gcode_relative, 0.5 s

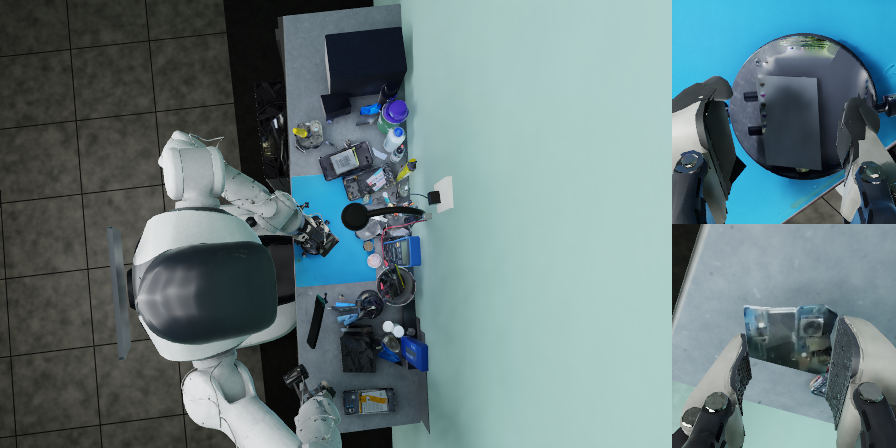R 199 -393 58, -1 0 -100, 89 46 -1, 44. L 249 88 74, 41 -29 -86, -73 -68 -11, 55. Camera 276 14 1510, 3 8 -100, 99 -12 2

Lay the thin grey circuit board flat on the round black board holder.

T1 G91 G1 X11.9 Y29.4 Z19.1 A0.1 B0.2 C-2.4 S38.1
T2 G91 G1 X-9.9 Y35.4 Z-3.3 A-3.8 B-7.0 C3.4 S55.9
